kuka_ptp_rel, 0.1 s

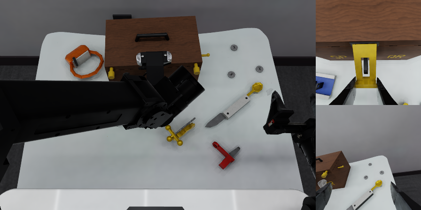R joints 4 2 0 -7 0 14, 242 -290 197, 98 5 -18, 1 -97 -23, 88. L joints -55 113 70 -20 -36 -49, 320 -7 104, 65 1 -76, 1 -100 -1, 30. Camera 5 2 691, 43 -2 -90, -5 -100 0

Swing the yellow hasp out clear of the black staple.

L: PTP_REL {A1 0.51, A2 -0.47, A3 2.24, A4 -3.89, A5 2.01, A6 0.00}
L: GRIP(25.4)
